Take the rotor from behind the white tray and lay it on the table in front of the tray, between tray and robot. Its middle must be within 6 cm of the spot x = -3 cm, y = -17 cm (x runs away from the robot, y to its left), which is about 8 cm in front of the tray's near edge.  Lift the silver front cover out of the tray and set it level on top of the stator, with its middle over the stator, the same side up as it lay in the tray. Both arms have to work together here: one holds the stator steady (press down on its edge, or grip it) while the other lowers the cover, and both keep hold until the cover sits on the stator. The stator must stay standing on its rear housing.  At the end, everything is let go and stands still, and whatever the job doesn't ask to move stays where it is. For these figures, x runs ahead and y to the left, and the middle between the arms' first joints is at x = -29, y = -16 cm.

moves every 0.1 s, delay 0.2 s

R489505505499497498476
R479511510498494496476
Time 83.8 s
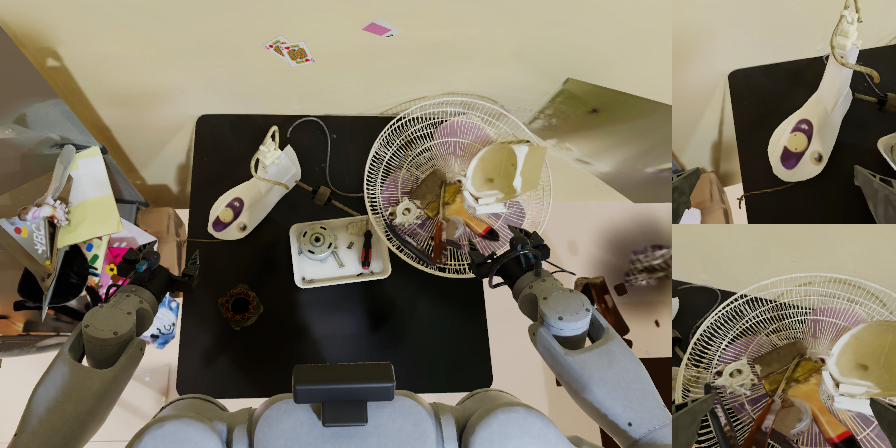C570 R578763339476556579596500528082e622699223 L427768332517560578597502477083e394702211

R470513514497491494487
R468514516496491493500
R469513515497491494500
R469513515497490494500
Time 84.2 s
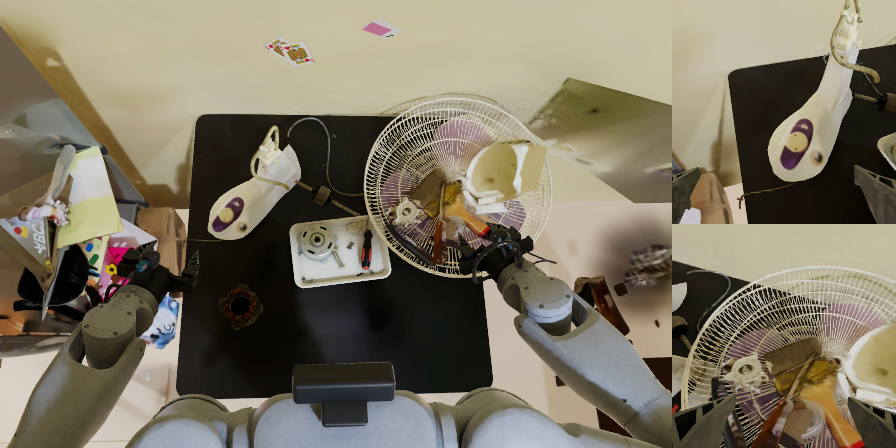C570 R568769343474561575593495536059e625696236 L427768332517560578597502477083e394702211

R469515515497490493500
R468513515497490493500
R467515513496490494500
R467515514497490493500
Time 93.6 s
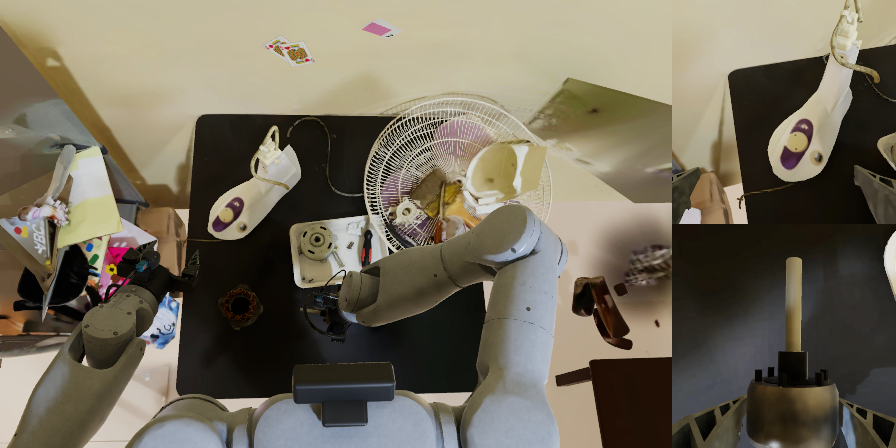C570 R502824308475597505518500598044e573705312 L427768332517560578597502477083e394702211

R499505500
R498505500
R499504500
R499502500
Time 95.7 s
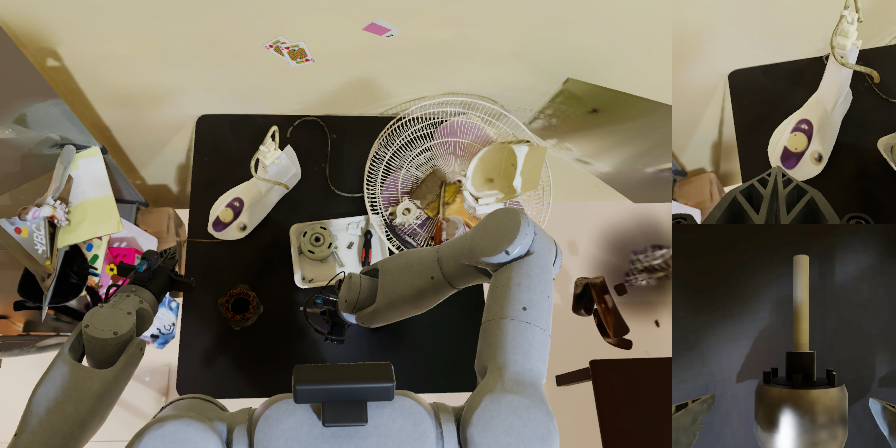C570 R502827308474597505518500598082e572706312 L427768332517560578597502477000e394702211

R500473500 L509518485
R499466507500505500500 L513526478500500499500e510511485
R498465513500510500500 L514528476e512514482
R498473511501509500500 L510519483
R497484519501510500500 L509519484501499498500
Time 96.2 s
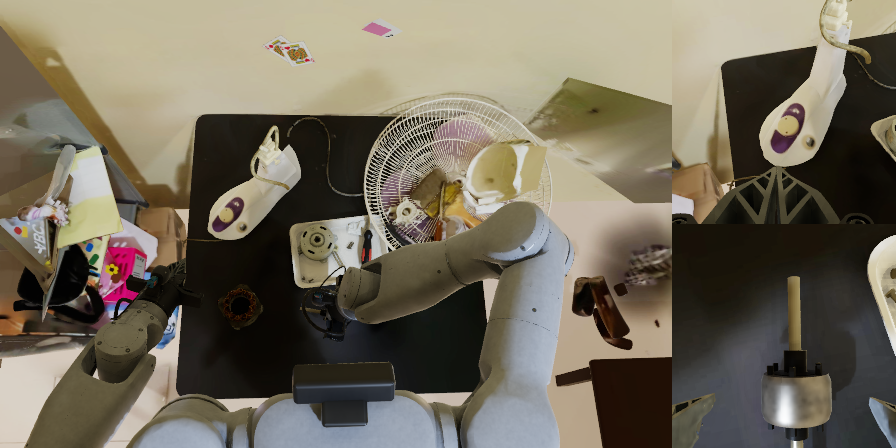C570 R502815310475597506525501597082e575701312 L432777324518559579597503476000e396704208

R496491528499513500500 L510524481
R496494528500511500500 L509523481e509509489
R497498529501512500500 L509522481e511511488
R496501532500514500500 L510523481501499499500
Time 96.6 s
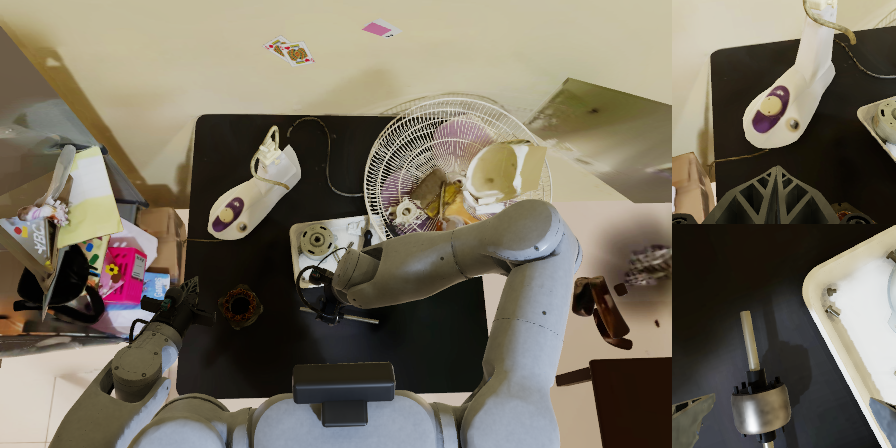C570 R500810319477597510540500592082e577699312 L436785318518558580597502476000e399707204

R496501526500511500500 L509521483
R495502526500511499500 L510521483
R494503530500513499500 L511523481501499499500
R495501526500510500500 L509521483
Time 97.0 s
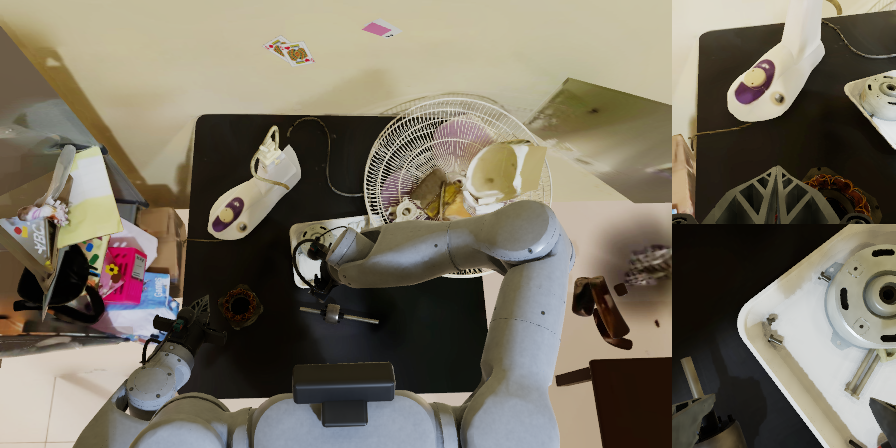C570 R499811331479597513556500583082e574701312 L440793311518556581597501477000e402710201

R496502523500510500500 L508520484
R496503524500511500500 L509518486
R495502522500510500500 L508518485501499499500
R496502516500507500500 L506512490
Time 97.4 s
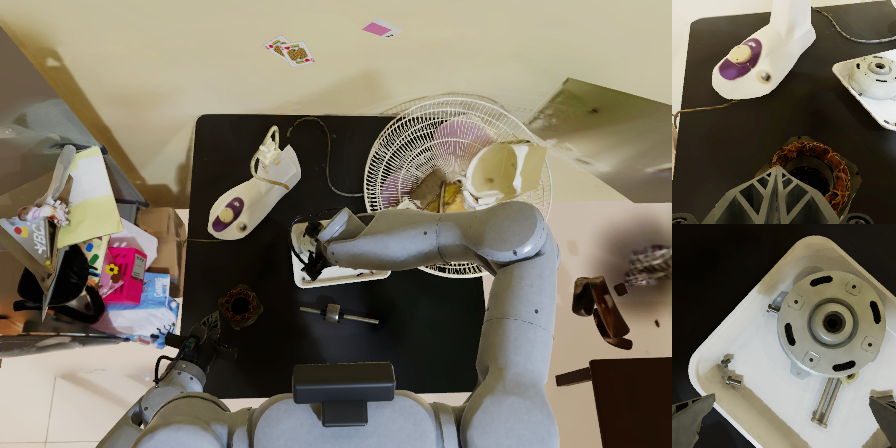C570 R497811342482597517569500573082e571704313 L444801304518556581597501478000e405713199

R496504511500504500500 L504511492
R497507507499503500500 L504509494
R497507505499503500500 L503508494
R498505504 L503506495
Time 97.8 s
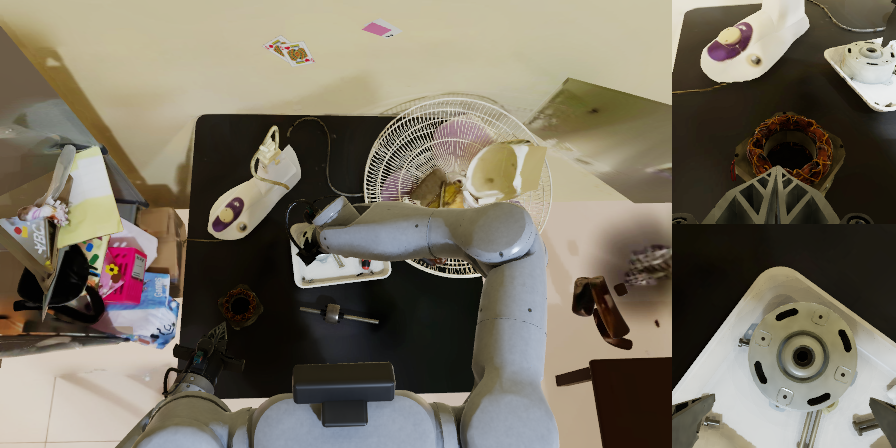C570 R496813348484597519574500567082e567706313 L447806300518555582598500478000e407715198

R498504504500502500500 L502505496
R498504503 L502504497
R498504503 L502504497
R498503503499501500500 L502504497
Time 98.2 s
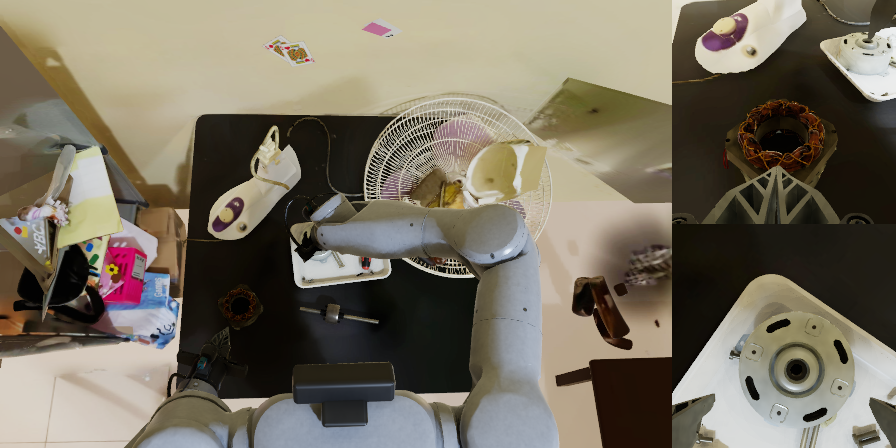C570 R495815350484597519576499565082e565707313 L448808298518555582598500478000e408717197

R499503503499502500500 L501504497
R499502501 L501503499
hold
hold
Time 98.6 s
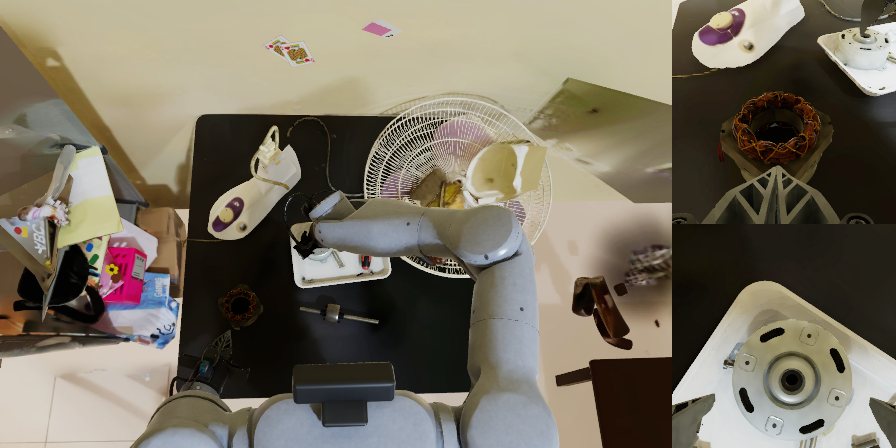C570 R495816351485597519577500564082e564708313 L448809297518555582598500478000e409717197

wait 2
R499507501 L501504506
R499513503 L503509511
R499517503 L504510513
R498516502 L505510512
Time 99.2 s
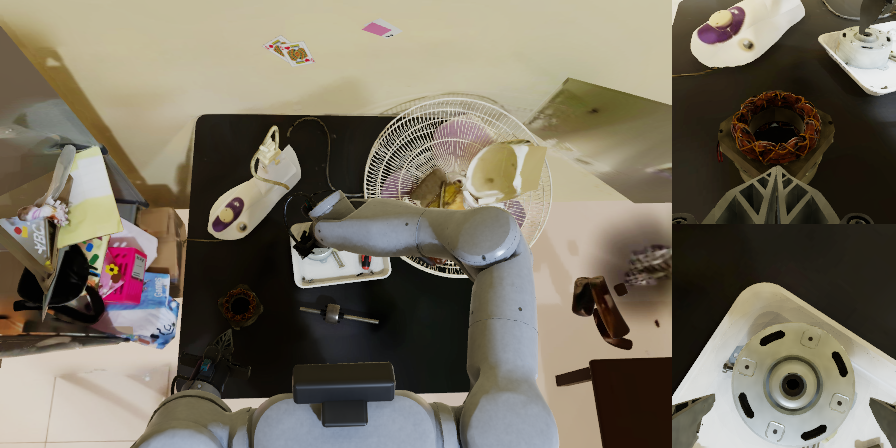C570 R494818352484597518577501563082e563710313 L449811299518555582598500479000e410720198

R499510501 L503506508
R499509501 L502504506
R499509502 L502505505
R499509501 L502505504
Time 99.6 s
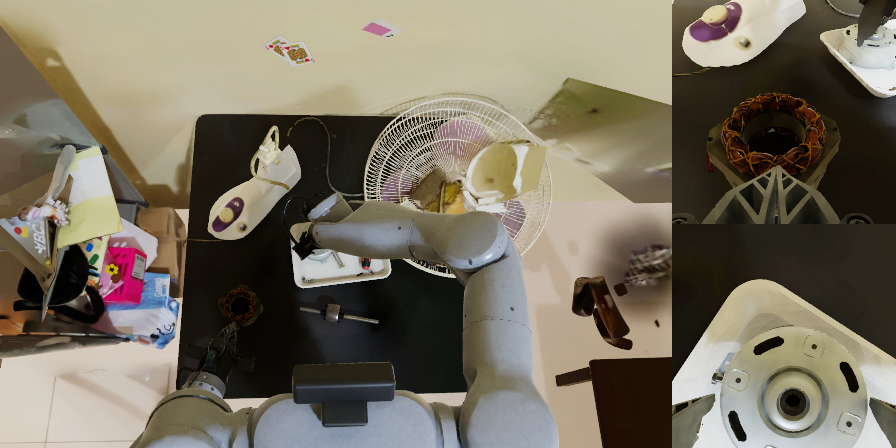C570 R494823353484597518577501563082e560713312 L450814303518555582598500479000e411725200

R499507501 L501504503
R500504500 L501505501
L500505499
L500505498
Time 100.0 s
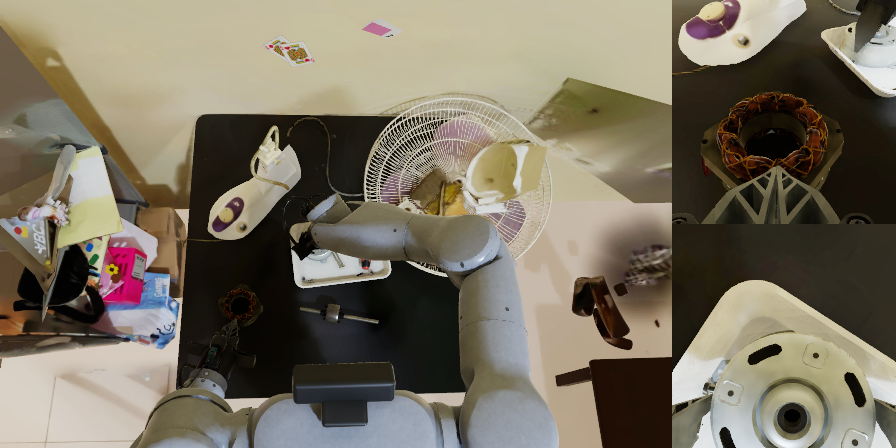C570 R493825353484597518577501563082e558715312 L450816304518555582598500479000e412726200

L500503499
L501503500
L500505499
L500505498
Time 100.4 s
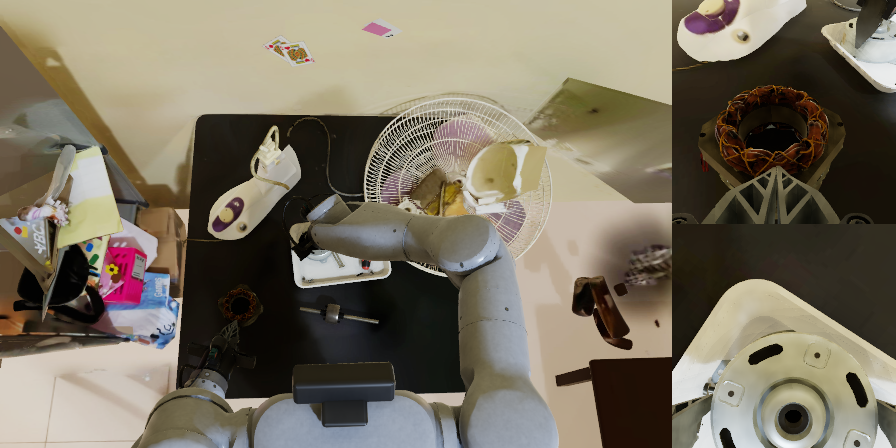C570 R493825353484597518577501563082e558715312 L451817304518554582598500479000e413727201

L499504497
L499504496
L499504496
L499504496
L499504496
L499504496
L499504496
R500500500500500500473 L499504497
R500500500500500500473 L499504497
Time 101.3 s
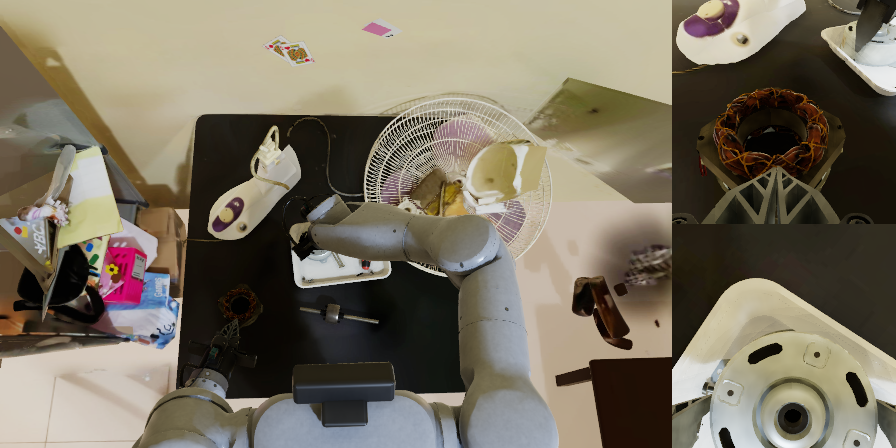C570 R493825353484597518577500563082e558715312 L451817305518553583598500479000e413728201

R500500500500500500482 L499504496
R500500500500500500482 L499504496
R500500500500500500482 L499504497
R500488500 L499504497
R500475500 L499504496
R497458501501499500490 L499504496
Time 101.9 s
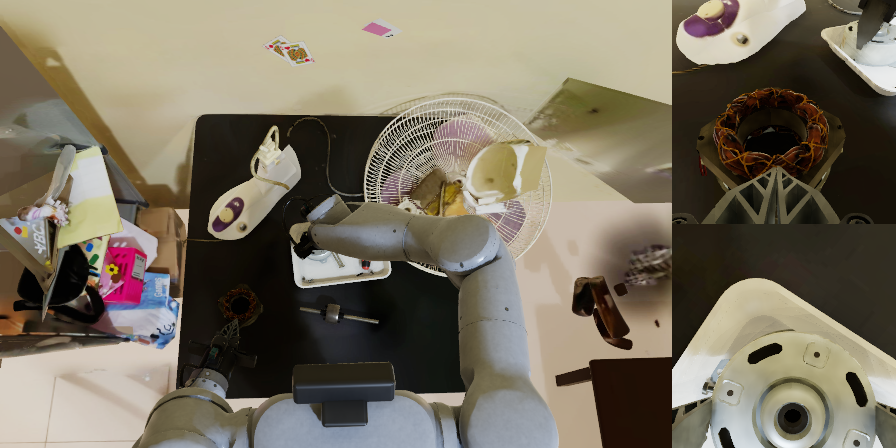C570 R493825352485597518577500564074e559713312 L451817305518553583598500479000e413728201

R495448500 L499504497
R484460492501498501490 L499504497
R477477485501497501490 L499504496
R473487477500496501490 L499504496
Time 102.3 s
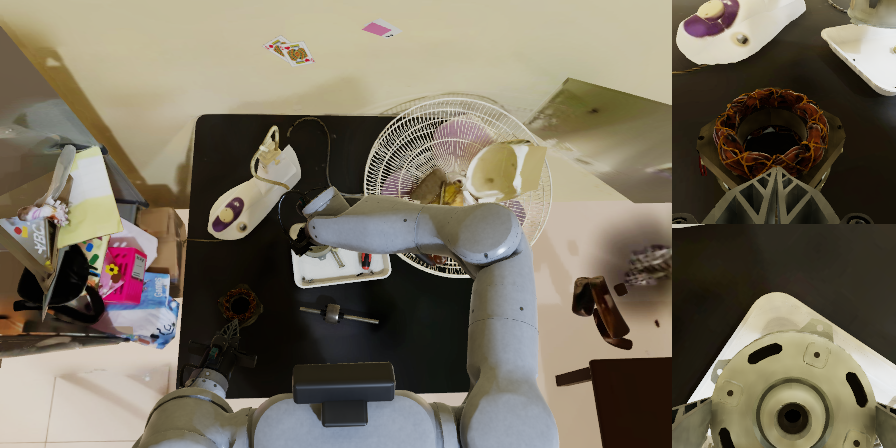C570 R492810351485597518577499564074e563707314 L451817305518553583598500479000e413728201

R470491476500496501490 L499504497
R470495476500496501490 L499504497
R469497475499496501490 L499504496
R479498483 L499504496
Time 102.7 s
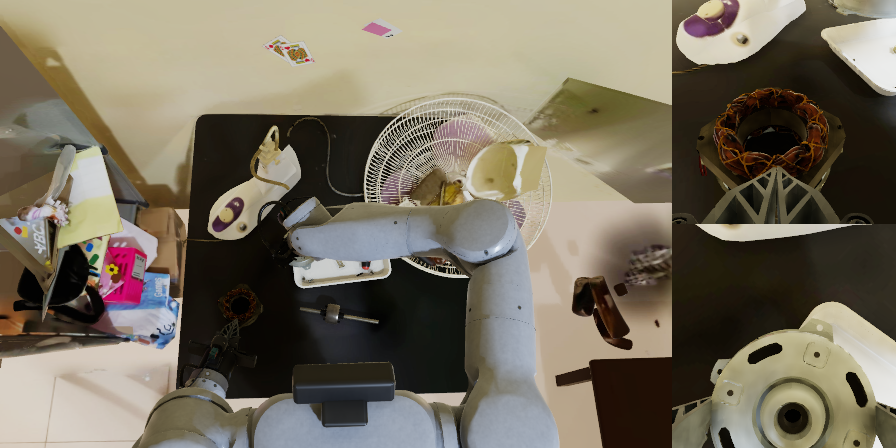C570 R481805341484597518573499568074e559705314 L451817305518553583598500479000e413728201

R479498483500498501490 L499504497
R476499479500498500490 L499504497
R469499472499496501490 L499504496
R478498482 L499504496
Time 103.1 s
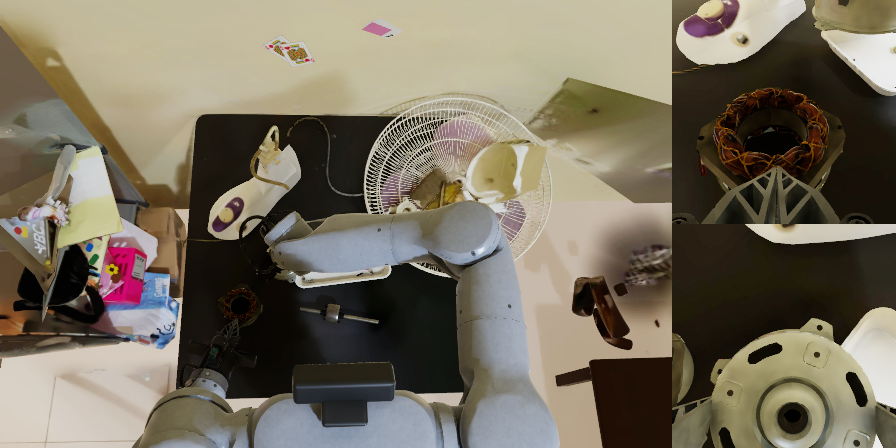C570 R473805333484597517571499570074e553706314 L451817305518553583598500479000e413728201

R480498483500498500490 L499504497
R475498480500498500490 L499504497
R469498474500496501490 L499504496
R480499483 L499504496
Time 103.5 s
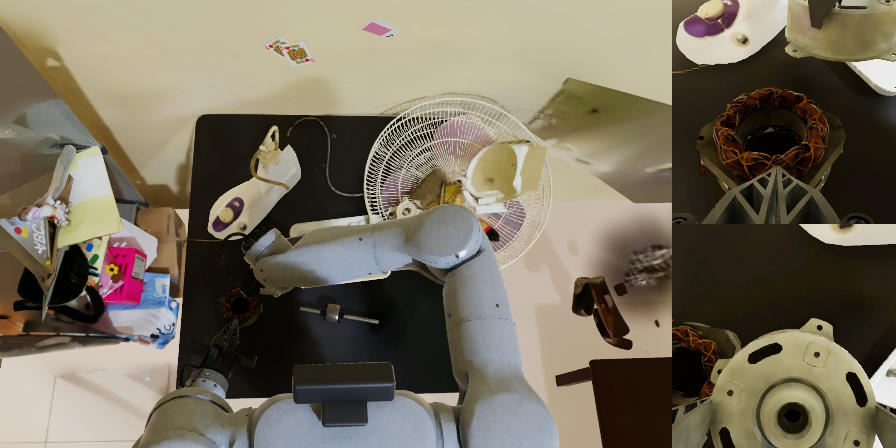C570 R464805325483597517568500573074e547708313 L451817305518553583598500479000e413728201

R483503486 L499504497
R483506488 L499504497
R483506485 L499504496
R487505487 L499504496
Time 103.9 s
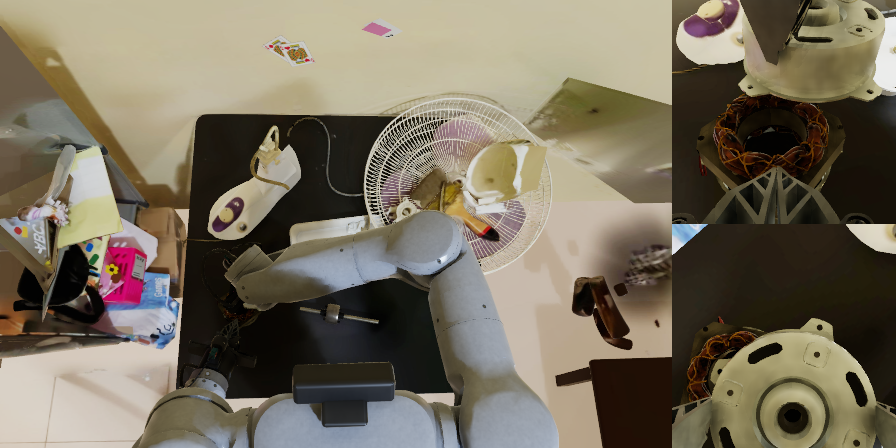C570 R456806318482597517567499574074e540711311 L451817305518553583598500479000e413728201

R489504490 L499504497
R493503494 L499504497
R496504497 L499504496
R498506500 L499504496
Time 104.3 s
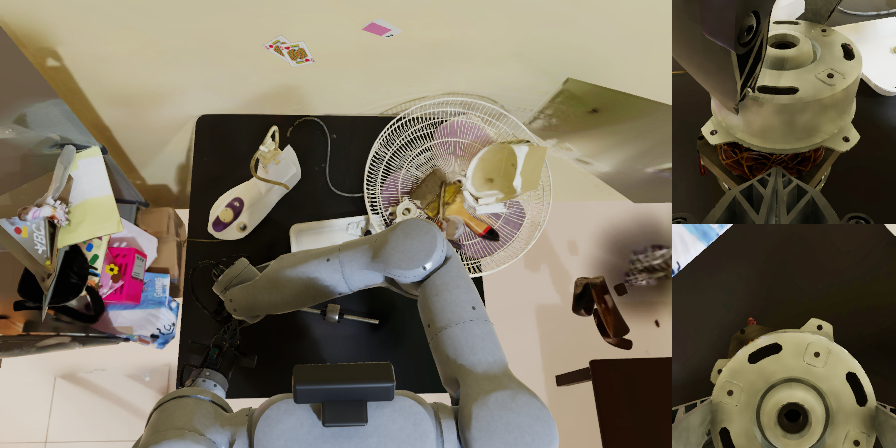C570 R452808314482597516567500575074e536713310 L451817305518553583598500479000e413728201

R498506500 L499504497
R498506500 L499504497
R498505499e501510497 L499504496
R499505499e502510496 L499504496
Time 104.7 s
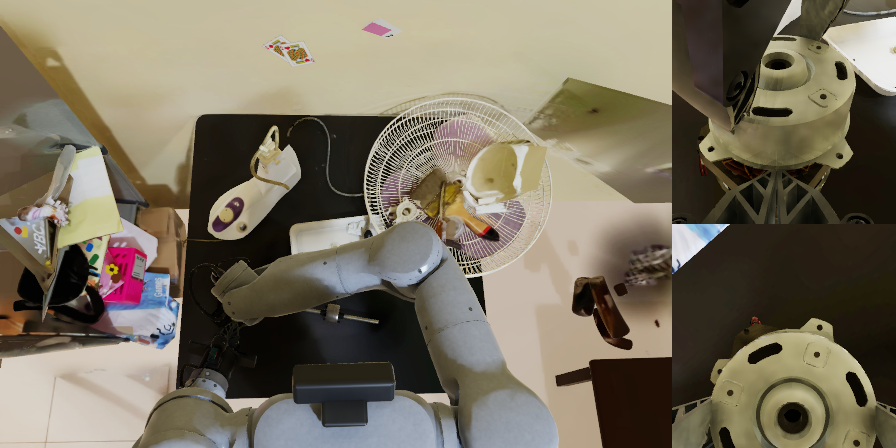C570 R452810314482597517567500574074e535715309 L451817305518553583598500479000e413728201

R499505499 L499504497
R500503501 L499504497
R501502501 L499504496
R501502500 L499504496
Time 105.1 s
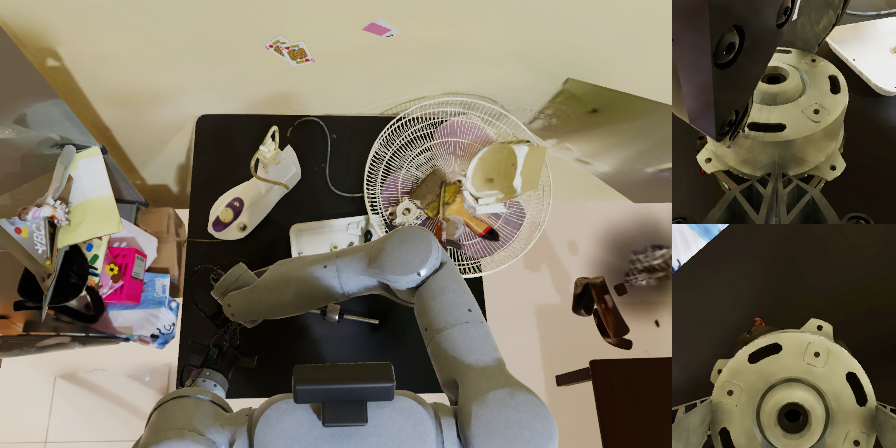C570 R451811314482597517567500574074e535717308 L451817305518553583598500479000e413728201

R501502500 L499504497
R501502500 L499504497
R501502500 L499504496
R501502500 L499504496
R501502500 L499504497
R502502500499499500514 L499504497
R502502500499499500510 L499504496
R502501501500500499507 L499504497
L499504497
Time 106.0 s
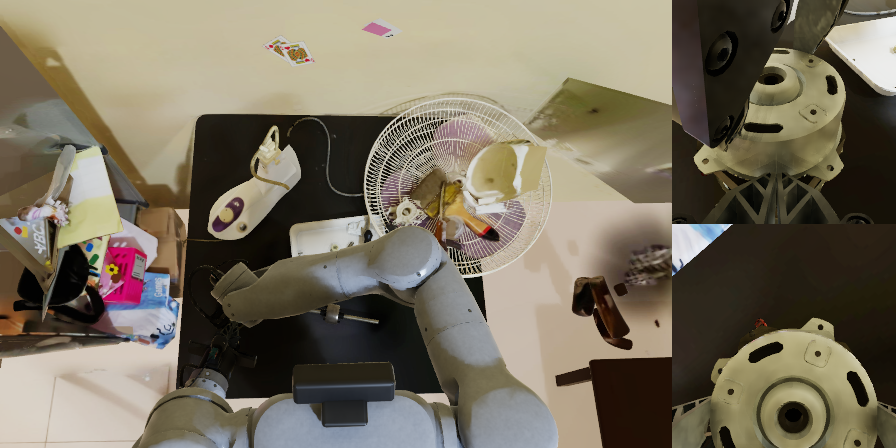C570 R451812313481597516566500575081e535717308 L451817305518553583598500479000e413728201

L499504497
L499504496
R500497500 L499501497
R500493500 L499498497
R499485500 L498492489
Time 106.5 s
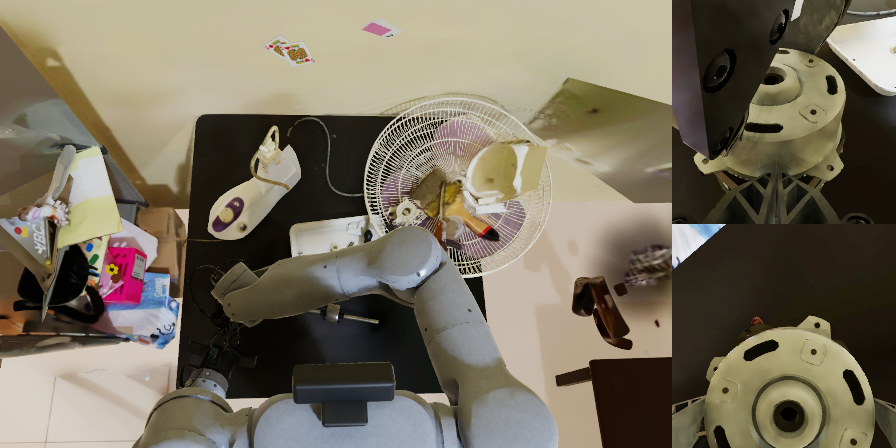C570 R451812314482597516566500575082e535716308 L451817305518554582598500478000e413727200

R500481501 L496487483
R501476502 L495477479
R502472502 L494470477
R507467503 L497469481
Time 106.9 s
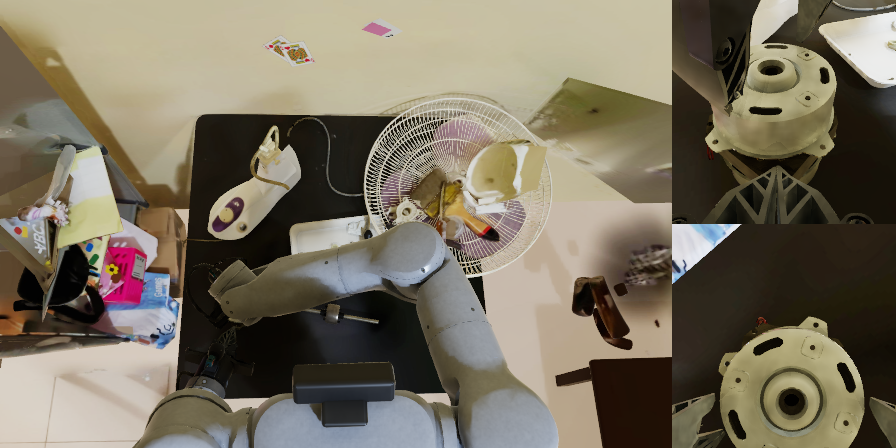C570 R452805313482597516566500575082e537713310 L449812298518555582598501479000e410720198

R513465503 L498472486
R513473503e519489506 L500483494
R509483503e513495504 L501493499
R506490501 L500496502
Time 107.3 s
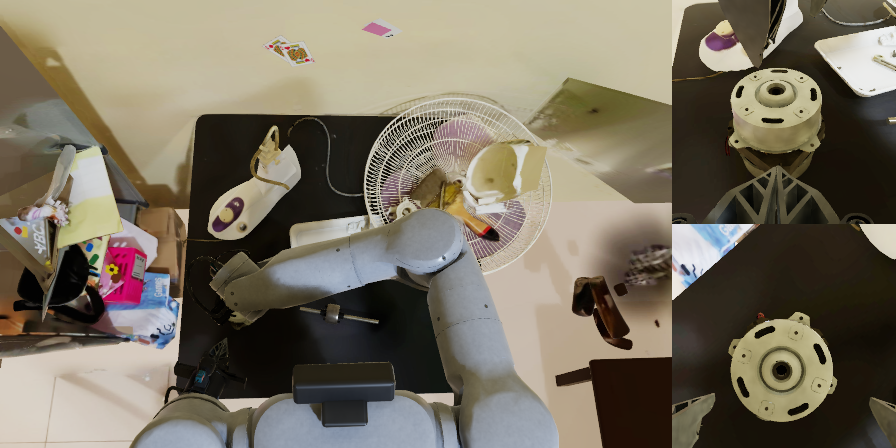C570 R455792314482597516566499575082e541708312 L448803291518556581598500478000e407710195

R504492501 L500497503
R503493501 L501497503
R503493501 L501497502
R503494501 L501497503
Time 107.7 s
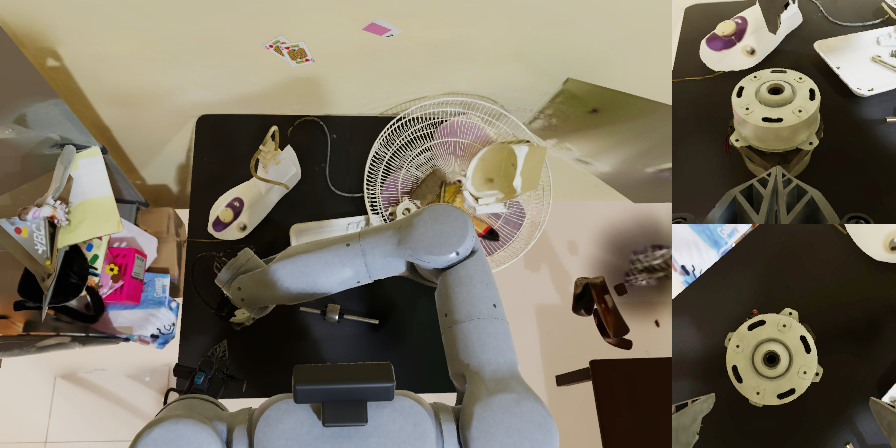C570 R457789313482597516566500575082e544706313 L448803291518556581598500478000e407708195

R503494501 L501497503
R503494501 L501497502
R502495501 L501497502
R501498501 L501497503
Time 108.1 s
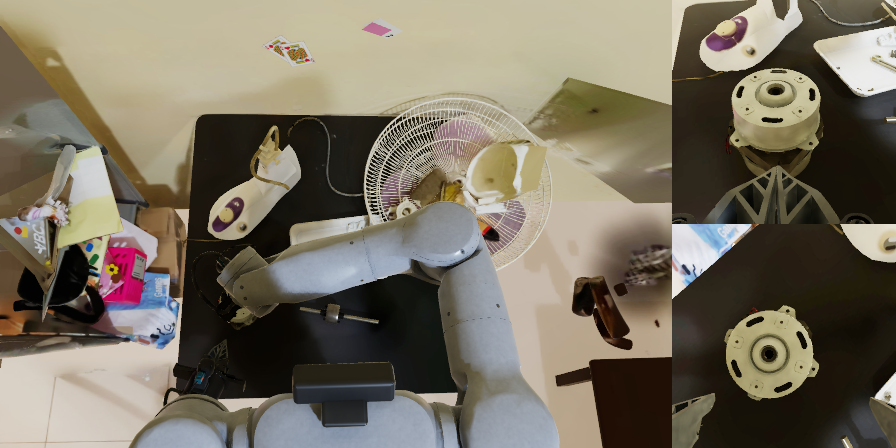C570 R458787314482597516566500575082e545705314 L448803291518556581598500478000e407708195

L501497503e496499504
L501497502e496499504
L502497503
L501497503
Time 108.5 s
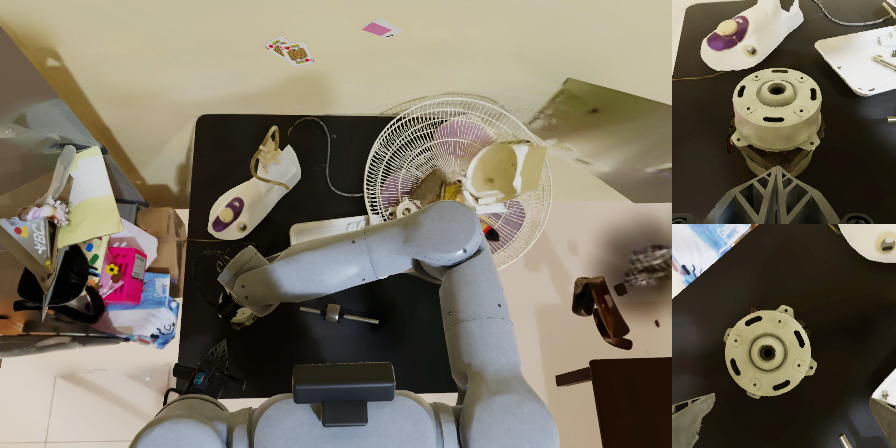C570 R459787314482597516566500575082e546705314 L448803291518556581598501479000e406708195

L501497503
L501497503
L501497503
L501497503
L501497503
L501497502
L501498502
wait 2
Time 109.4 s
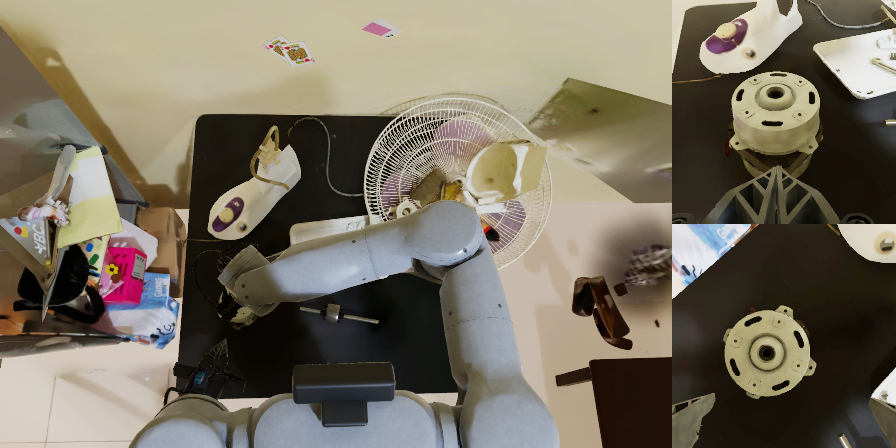C570 R459787314482597516566500575082e546705314 L448803292518555582598500478000e406708196

hold
hold
hold
hold
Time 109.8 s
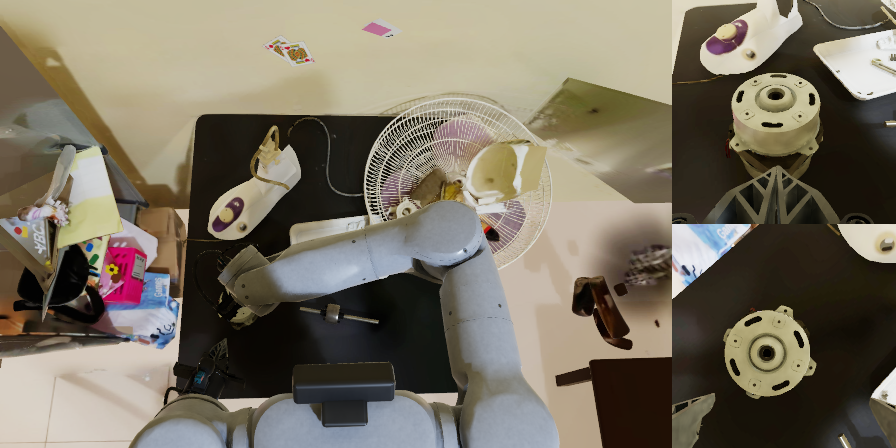C570 R459787314482597516566500575082e546705314 L448802292518555582598500478000e406708196

hold
hold
hold
hold
